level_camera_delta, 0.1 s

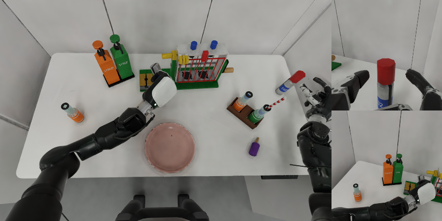R 581 571 377, -38 7 92, 92 -3 39, 54, tips 3 111 186, 5 188 179, 0 118 110, -25 125 117, -49 124 113. L -2 607 396, -17 51 85, 91 -25 33, 15, tips 3 134 186, 4 165 183, 10 119 114, 34 124 118, 58 125 113. Camera 717, 3 92 40, 100 -3 0

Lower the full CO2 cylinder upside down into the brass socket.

R500500500500500500507t500501500i500499500 L474498514506485509485t500499500i500500500
